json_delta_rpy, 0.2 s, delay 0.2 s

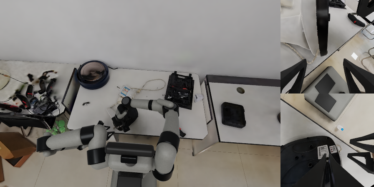R 275 112 182, -11 -1 -99, -57 82 5, 5. L 249 193 104, 52 -75 -41, -66 -66 37, 67. Camera -121 -34 1284, 52 2 -85, 7 -100 2

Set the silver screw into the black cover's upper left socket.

{"right": {"position": {"x": 1.3, "y": 3.7, "z": -1.9}, "rotation": {"roll": -0.2, "pitch": 0.2, "yaw": 1.1}, "grip": 0.00}}
